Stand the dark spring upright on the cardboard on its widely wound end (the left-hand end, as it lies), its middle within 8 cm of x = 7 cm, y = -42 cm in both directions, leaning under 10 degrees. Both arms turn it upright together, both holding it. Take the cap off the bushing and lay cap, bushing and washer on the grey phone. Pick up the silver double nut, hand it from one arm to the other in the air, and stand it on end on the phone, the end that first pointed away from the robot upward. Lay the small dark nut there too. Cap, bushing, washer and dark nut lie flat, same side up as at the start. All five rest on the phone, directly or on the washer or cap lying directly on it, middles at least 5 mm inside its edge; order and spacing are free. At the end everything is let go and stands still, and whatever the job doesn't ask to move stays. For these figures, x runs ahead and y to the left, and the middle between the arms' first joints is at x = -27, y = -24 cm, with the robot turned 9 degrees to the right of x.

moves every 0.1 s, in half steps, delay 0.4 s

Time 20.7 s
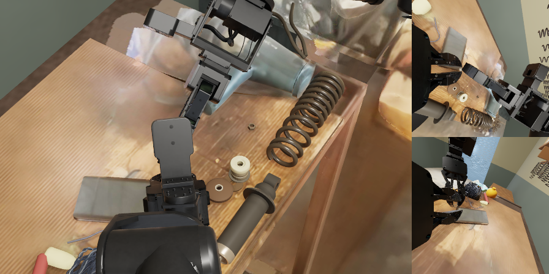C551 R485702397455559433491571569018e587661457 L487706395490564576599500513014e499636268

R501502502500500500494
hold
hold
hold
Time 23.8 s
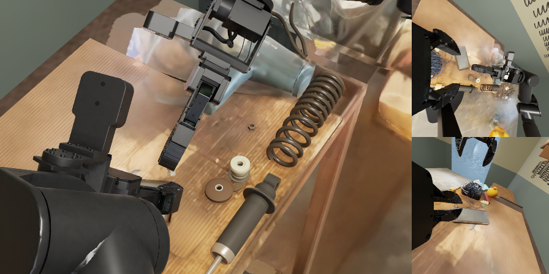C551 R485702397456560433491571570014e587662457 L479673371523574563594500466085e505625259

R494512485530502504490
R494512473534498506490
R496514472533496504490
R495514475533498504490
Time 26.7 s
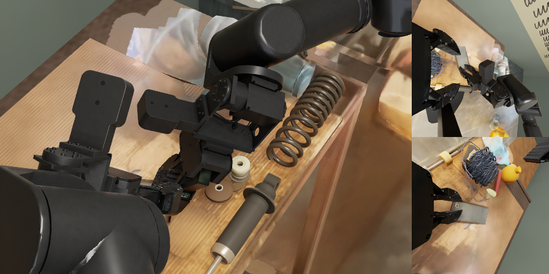C551 R481711387448585493487500599024e572657446 L479673371523574563594500466085e505625259

R497468502
R496476500
R496488500
R499494498
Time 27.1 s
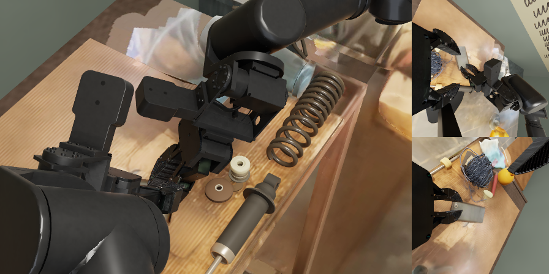C551 R481706387448585493487500599024e571654447 L479673371523574563594500466085e505625259

R499494498
R499494498
R497494499
R497496499
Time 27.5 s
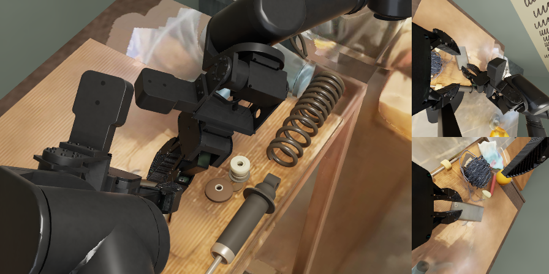C551 R481704388447585493487500599024e570652447 L479673371523574563594500466085e505625259

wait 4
R508496507 L509504508
R518494515 L518506515
R523494519 L524508518
R523496519500498500508 L522508518
R524496518498496501509 L523510519498502501500
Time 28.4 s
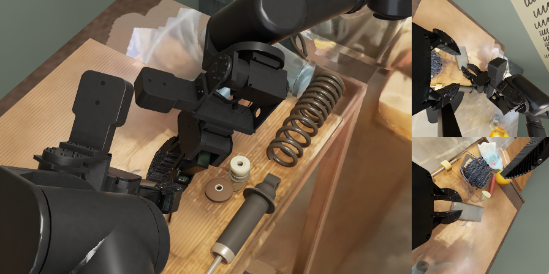C551 R481703388447584493487500599024e571652449 L479673372522574563594500467085e504625259

R523496519498496501507 L524510518
R524496518498496501512 L524508518
R524496518497496502510 L523508517498502501500
R524496518497496502507e529492527 L523510517497502502500
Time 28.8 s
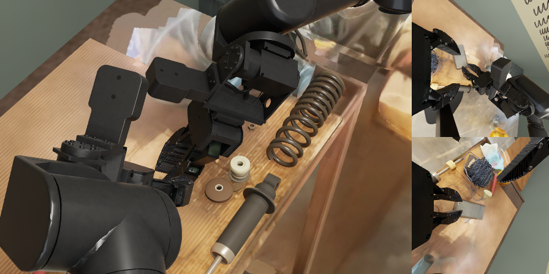C551 R485701391447584492485500599030e575652452 L483674375522575563594501466085e503625261

R523496519499494503515e529492527 L524510518497502502500
R523496519499492503513 L523508519498502504500
R523496519498494504510 L523506519
R524496521498494504518 L524508518497502502500
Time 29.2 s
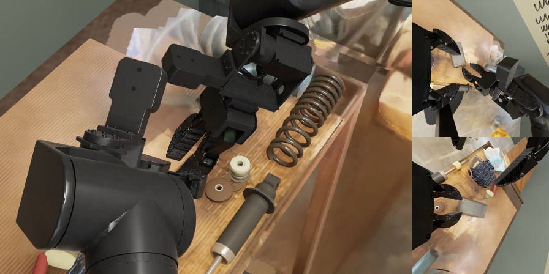C551 R490700395446583488482502598041e580652457 L487676379521576561594502466085e502625263

R526498517498492504516 L524508518495502503500
R524496518498492504511 L524508518496504505500
R524496518497492502520 L520506519
R524496521498490504517 L522506518498502504500
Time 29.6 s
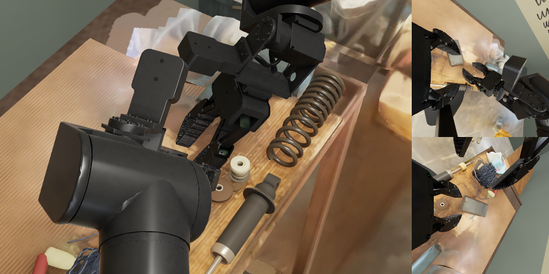C551 R494699398444582485477503597056e586651461 L491678382520578560594503465085e500624266

R523496519496490505513 L522508518496502505500
R524496518496490505505 L524508518496504505500e485506530
R525496520496490505500 L523506519496502505500e484508532
R524496518498492504500 L524508518495502503500
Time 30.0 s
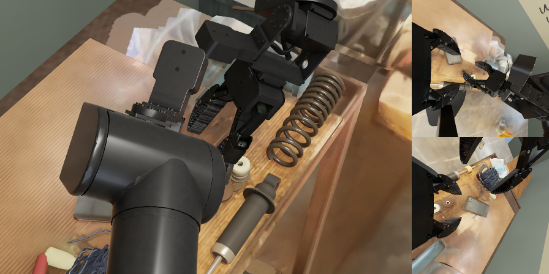C551 R498697401443580479470504595078e592651465 L495680386518580558593505464085e497623271

R523498519498490504500 L524508518495504503500
R524498518496488505500 L523508519496502505500
R524498521496490505500 L522508518496502505500
R525498520496490505500 L523506517496504505500
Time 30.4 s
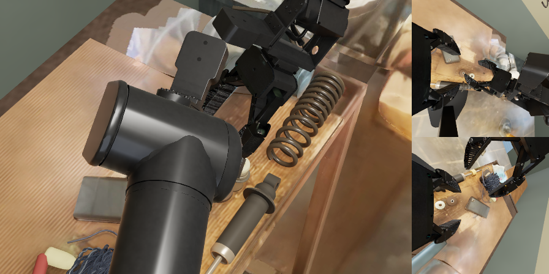C551 R503696405442576472462505592083e601651469 L500681390516582554592507462085e494623277

R526496517496490505500 L523506519496502505500
R524496518496490505500 L521506520496502505500
R523498517496488505500 L520506519496502505500
R525498520496488505500 L520506519496502505500
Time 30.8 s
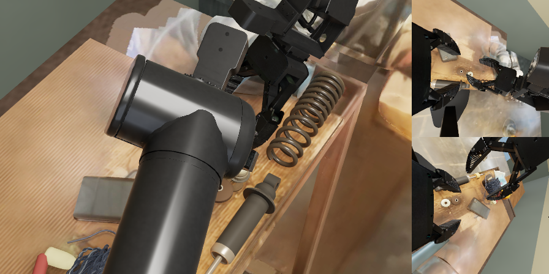C551 R507695409442573464454507588083e610650472 L504683393513585551591509461085e491622284

R524498518496490505500 L520506519496502505500
R524498518496490505500 L518506520496502505500
R526498517496488505500 L520506519496502505500
R524500518496488505500 L520506519496502505500
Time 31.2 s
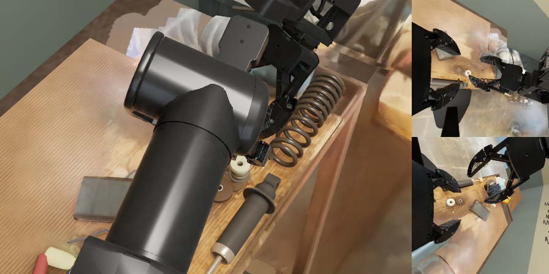C551 R511694412443570458447507584083e618648474 L508685397511586549591511459085e490622291

R526500517496490505500 L520506519494502506500
R528502516496490505500 L520506519494502506500
R528504516496488505500 L520508519496504505500
R526504517495488503500 L519508517495502503500
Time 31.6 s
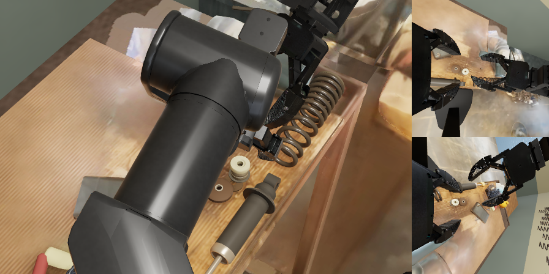C551 R515692415444566451439507579083e626646475 L512686400509588546590514458085e489620299

R527504519495490503500 L519510517493502504500
R524504521498492504500 L517508518496502505500
R525506520497492502500 L519508517496502505500e506476538
R526504517495490503500 L519510517496500505500e509472539
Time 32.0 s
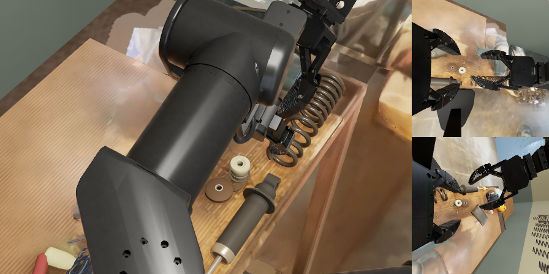C551 R520691418446562444432507573083e634644475 L516688404506590543588515456085e488619307

R525504520495490503500 L518508520496500505500
R525504520497492502500 L517508518495502503500
R525504520497492502500 L520508519496502505500
R524504518497492502500 L517508518496500505500
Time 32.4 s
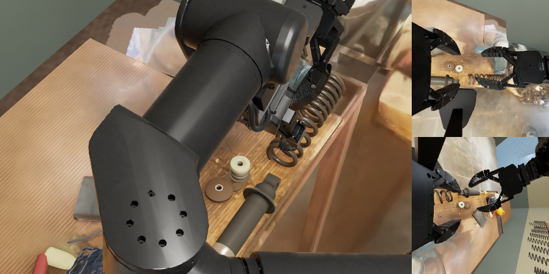C551 R524690422448559438426506567083e640642474 L520690407503591540587517454085e489616315

R524504521497492502500 L519510517495502503500
R525502520497492502500 L517508518496502505500
R525504520497494502500 L518508515e515478535
R525504520497494502500 L519510517497500502500e516478532
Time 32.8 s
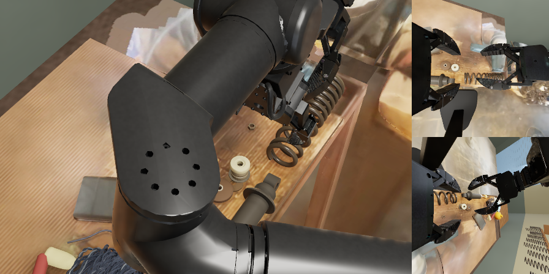C551 R529689425451556433422505562083e644641473 L524691411501593538586518452085e491614323

R525504520498494501500 L515508519496500505500
R524504521498496501500 L518508520
R524504518498496501500 L518508520
R525504520498496501500 L520510519498500501500
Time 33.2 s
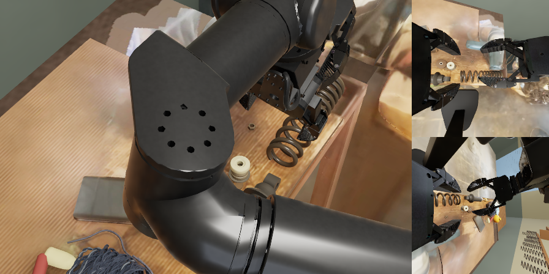C551 R533688428454553429418504557083e647639473 L528693414499593535585519451085e493611330

R525504520498496501500 L522510518497500502500
R525504520 L520508519
R523504517497498499500 L515506519
R521504516 L514506517
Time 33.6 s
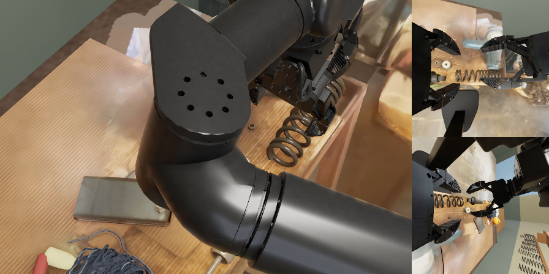C551 R538687432455551426416503553083e650638472 L532694418497594534584520450085e496610337

R517506513 L511506512498500501500
R516504512 L513506511
R518502511 L510506510
R516504512 L510506510
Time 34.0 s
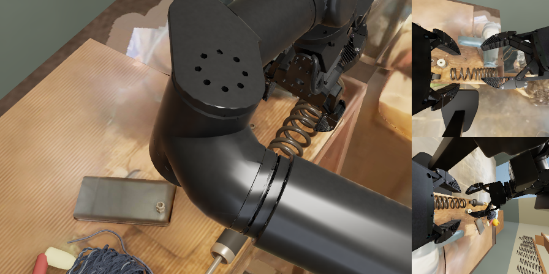C551 R542687435457550425414503552083e653636471 L536696422497594533584521450085e499610342

R515504510 L509506511
R514504508500500500500 L510506510
R509504504 L506504506
R509506504 L506504503
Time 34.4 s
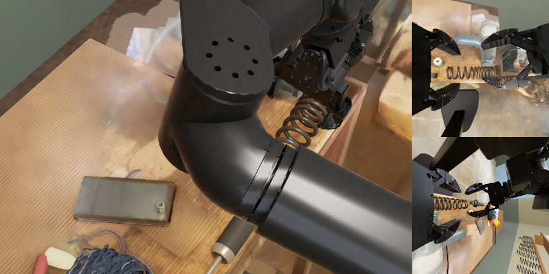C551 R544687438457550425414503552083e654635471 L538697424496594533584521449085e501610345

R510504506 L506504506
R511504507 L508506507
R510504506 L507504505
R510504506 L507504505
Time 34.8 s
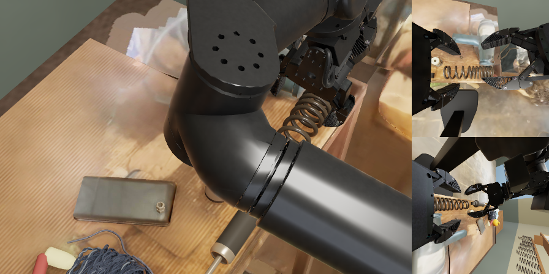C551 R545687439456550425414502552083e655634471 L539697425496594533584521449085e502610347

R510504506 L506504506e502514508
R510504506 L506506506e501516509
R510504506 L507504505
R509504504 L507502505
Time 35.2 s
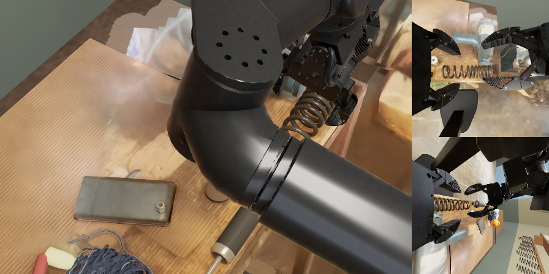C551 R547687440456550425414502551083e656633470 L541698426496594533584521449085e503611349

R509504504 L506502506
R509504504 L507504505
R510504506 L507504505
R510504506 L507504505
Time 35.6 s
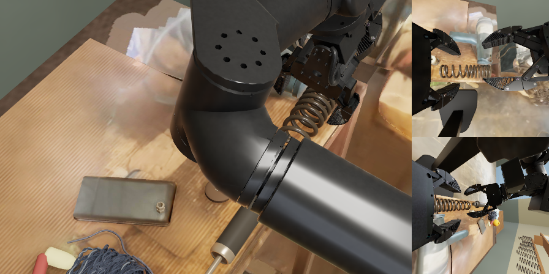C551 R548687441456550425414502552083e657633470 L541698427496594533584521449085e503612350

R509504504 L505504504
R505504501 L502502503
R504504500 L501502502
R504504500
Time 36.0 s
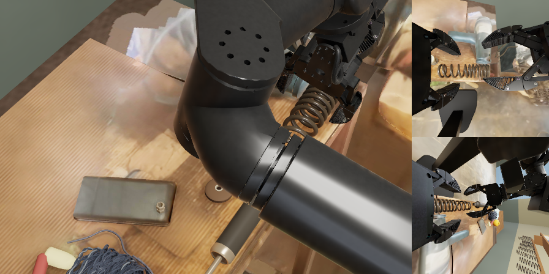C551 R549686442456550425414502552083e657632470 L543699428496594533584521449085e504612351

R504504500
R503504501
hold
hold
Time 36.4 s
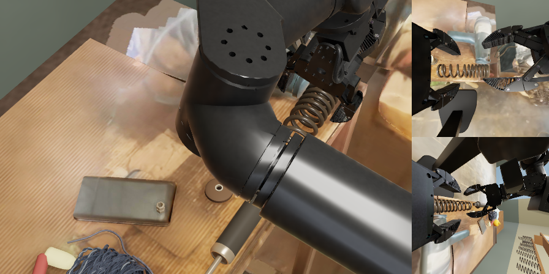C551 R550687442456550425414503552083e658632470 L543699428496594533584521449085e504612351

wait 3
R502506503 L501512502
R504512507 L502522503
R503520505 L500530504
R501522502 L499528505
R500518500 L500528504
R500514500 L501528506e500536507
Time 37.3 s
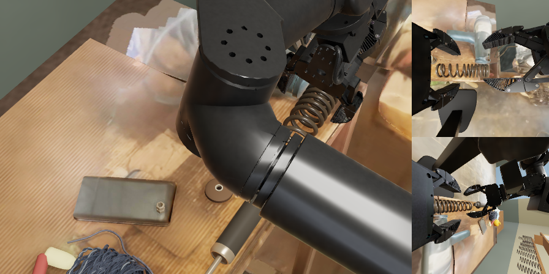C551 R550688443456550425415503552083e658632470 L543701429496595532584520450085e504614352

R498512501 L500530507e500538507
R498510501 L501528506
R497510499 L501522506
R499510498 L500518504
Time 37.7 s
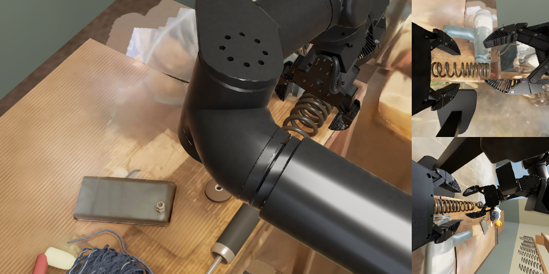C551 R551691443457550425414503552083e657633470 L543707430496594533584521450085e504618353

R499510498 L498514504
R500510500 L498512504
R498508501 L499512505e501522502
R498510501 L500512504e501524502
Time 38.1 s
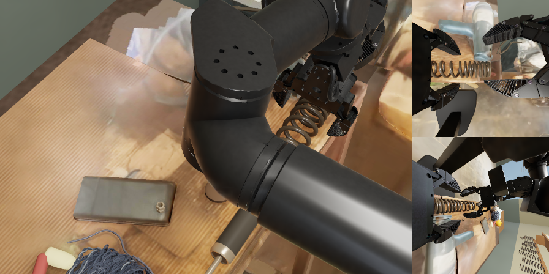C551 R551693443457550425414503552083e657634470 L543711431496595532584520450085e505623354

R499510498 L500510504
R499510498 L499508505
R499508498 L498510504
R498508501 L498512504
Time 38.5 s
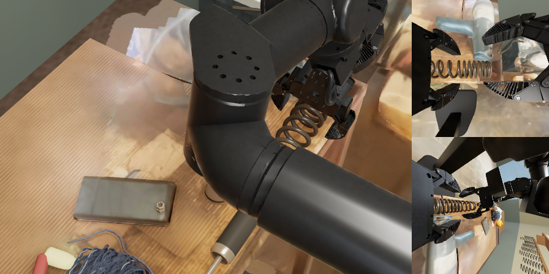C551 R550695443457550425414503552083e656635470 L543714431497595532584520450085e505625355

R498506501 L499508503500500500460
L499502503500500500460
L498500501500500500460
L500500500500500500460
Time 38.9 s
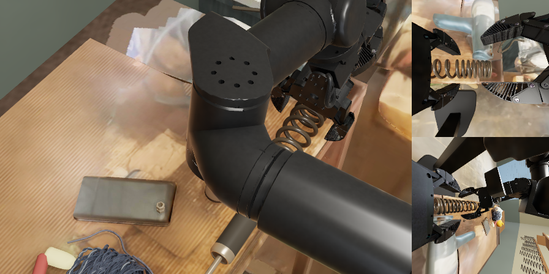C551 R551696443457550425415503552083e656635470 L543716432496595532584520450085e505627355

L500498500501500502460
L500498500501500502460
L500488500
L500476500
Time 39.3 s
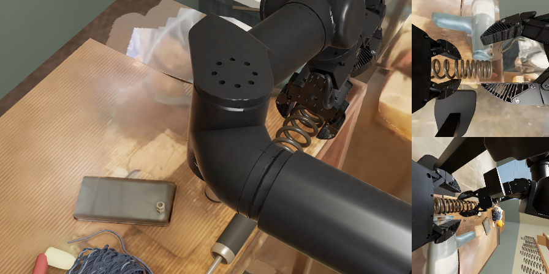C551 R550697443457550425414503552083e656635470 L543716433497595532584520450060e505628355

L499466503
L494460510
L493470508
L495474507
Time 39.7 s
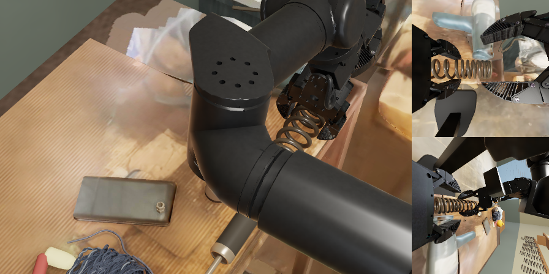C551 R550697443457550425414503552083e656636470 L544715431497595531584520449060e505627355

L499472505
L498470508
L496472509
L497474506
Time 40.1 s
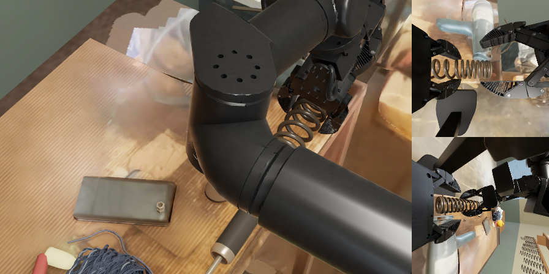C551 R550697443457550425414503552083e656636470 L543711431497595531584520449060e505624355

L497474506
L495476507
L495478507
L495478507
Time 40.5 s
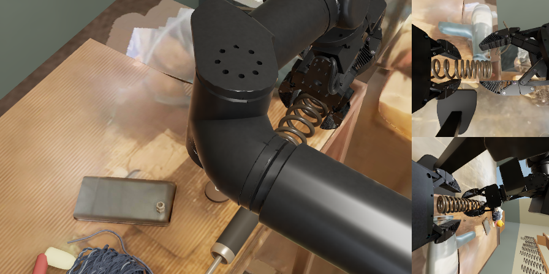C551 R550697443457550425414503552083e656636470 L544708431497595531584520449060e505622355

L495478507
L495480507
L497482506e502476496
L497482506e502474496
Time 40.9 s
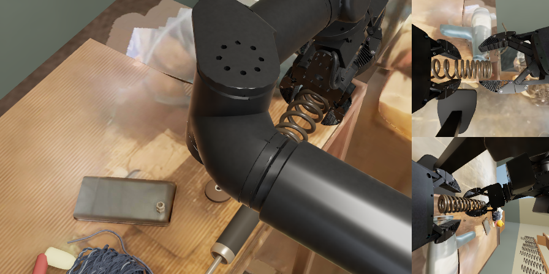C551 R550697443457550425414503552083e656636470 L544705432496595531584520449060e505620355

L494484506
L498486504
L500486504
L499484505
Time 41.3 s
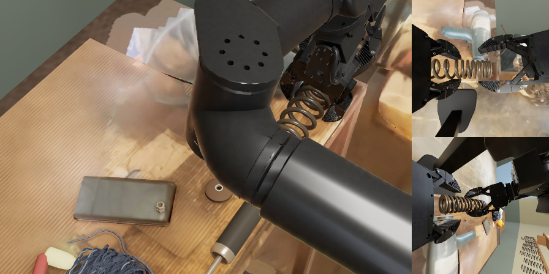C551 R550697443457550425414503552083e656636470 L543703432496595532584520449060e506618355

L499482505
L499480505
L497480506
L497482506
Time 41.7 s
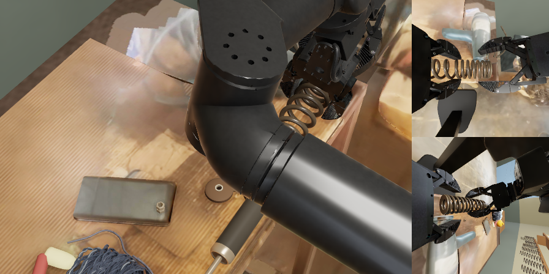C551 R550697443457550425414503552083e656636470 L543702432496595532584520449060e506616355

R500500500500500500460 L497486506
R500500500500500500460 L497488506
R500500500500500500460 L497490506
R498500501500500500460 L504490507
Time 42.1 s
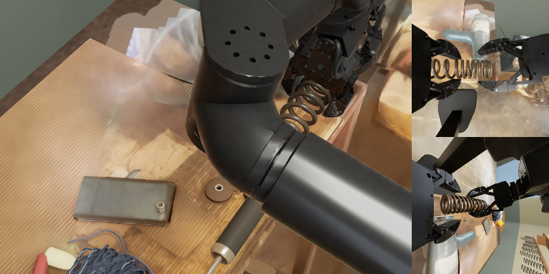C551 R550697443457550425414503552083e656636470 L543700432496595532584520449060e506615355

R500500500500500500460 L504490507
R500502500500500500460 L504492507
L504492507
L503494505
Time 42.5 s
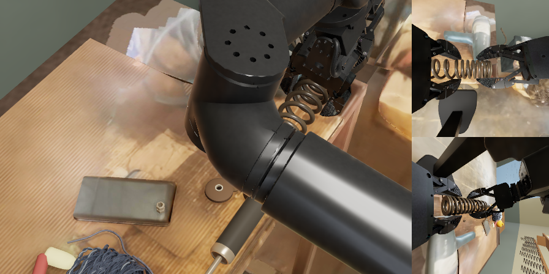C551 R551697443457550425414503551060e656636470 L542700432495595531584521449060e506615354

L503494505
L503496505
L503496505
L503496505
L502496503
L502496503
L502498503
L502498503
L502498503
L502498503
L502498503
L502498503
R498494501506498499490 L502492503506498499490
R497488502512496497490 L503488505512496497490
R495480507518494499490 L502484511519492496490
R495478512518492499490 L502484515520492495490
R495476515520492498490 L501482518521492497490
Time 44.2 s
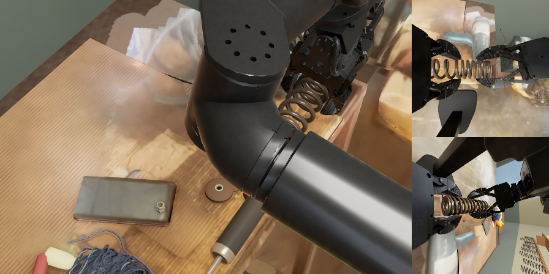C551 R550696443457551425414503551060e656635470 L542699432495594533584522450060e505615353

R494476513522492499490 L500484516520490498490
R492478514524490498490 L500486516524488498490
R490478515527488498490 L498488517528488496490
R489476513531486498490 L496490516532486495490
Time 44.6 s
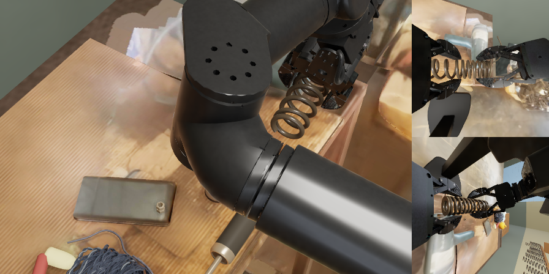C551 R550691446462561431411497546060e655634471 L542696434494589546587527458060e501618348

R488476511533486497490 L497490515535486496490e475564461
R488476507536484498490 L496492514535484496490
R489476504536484498490 L497492511535484496490
R489478502536484498490 L498492508536484495490
